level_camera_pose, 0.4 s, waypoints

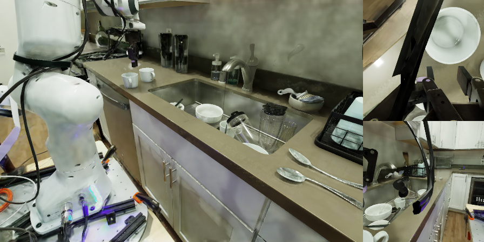R -257 216 990, -1 99 -11, 2 11 99, 38. Camera 345, 0 50 87, 100 0 0
R436554498499599489502511599038

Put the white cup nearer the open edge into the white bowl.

R424557514500599489499511599037
